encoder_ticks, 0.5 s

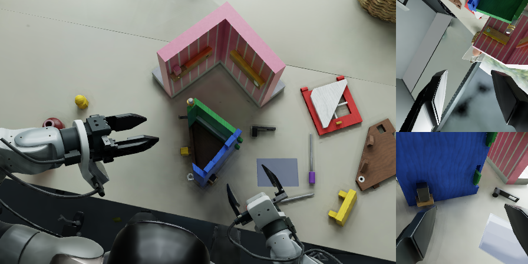R joints -11 -74 71 -18 29 -30 -25, 226 -106 46, 78 56 -27, 62 -76 20, 79. L joints -28 87 18 -21 34 -63 -13, 231 85 278, 45 -81 -38, 64 59 -50, 50. Camera 77 -32 936, 25 5 -97, 20 -98 0
1925,1207,2854,1839,2379,1703,1761,79,1735,3037,2251,1810,2434,1334,1896,50

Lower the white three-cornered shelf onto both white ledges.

1920,1291,2814,1757,2429,1882,1517,80,1735,3037,2251,1810,2434,1334,1896,51
